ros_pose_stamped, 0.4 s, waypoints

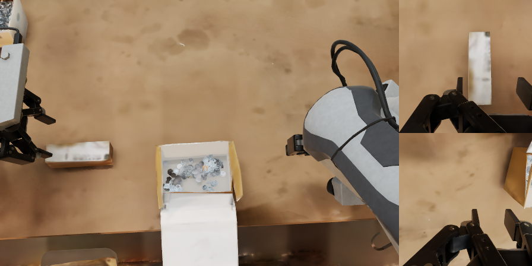R 359 -185 147, 26 32 -91, 1 94 34, 37. L 457 284 128, -5 -43 -90, -100 8 1, 68. Camera 120 37 851, 39 -6 -92, -14 -99 0
right_pose: {position: {x: 0.3589, y: -0.1855, z: 0.1472}, orientation: {x: 0.029, y: 0.977, z: 0.170, w: 0.127}}
right_gripper: {position: 0.0368}
left_pose: {position: {x: 0.4570, y: 0.2843, z: 0.1277}, orientation: {x: 0.660, y: -0.717, z: 0.148, w: 0.168}}
left_gripper: {position: 0.0678}

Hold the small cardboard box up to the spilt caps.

right_pose: {position: {x: 0.3666, y: -0.2032, z: 0.1560}, orientation: {x: 0.024, y: 0.978, z: 0.162, w: 0.129}}
right_gripper: {position: 0.0359}
left_pose: {position: {x: 0.4600, y: 0.2835, z: 0.1282}, orientation: {x: 0.659, y: -0.717, z: 0.149, w: 0.169}}
left_gripper: {position: 0.0679}
